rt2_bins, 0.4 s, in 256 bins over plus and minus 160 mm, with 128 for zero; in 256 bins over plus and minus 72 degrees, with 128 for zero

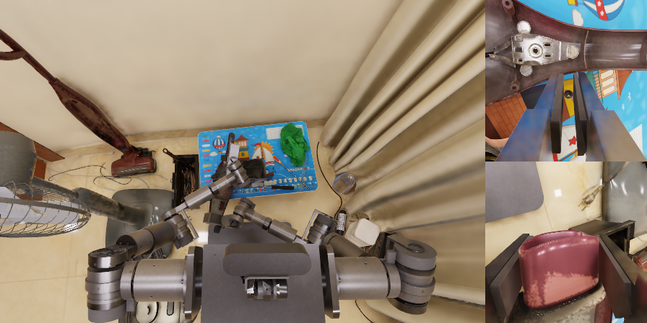R 220 185 17, 8 40 -91, 16 90 41, 37. L 532 94 93, 43 6 -90, 89 -16 42, 6. Camera 56 42 1448, 32 0 -95, -1 -100 0

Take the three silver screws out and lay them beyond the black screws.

0 128 128 128 128 128 128 148 134 120 131 133 124 109 247
